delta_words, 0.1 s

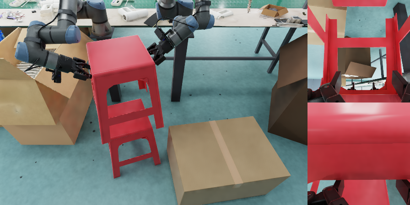R -46 600 850, -78 57 -26, -32 -1 95, 76. L -304 596 756, 78 57 26, -32 1 95, 75. Camera 1449, 0 73 68, 100 1 0

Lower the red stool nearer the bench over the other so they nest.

R left 14 down 1 near 10 tipaway 0 open 1 L left 14 down 4 near 7 tipaway 0 open 1
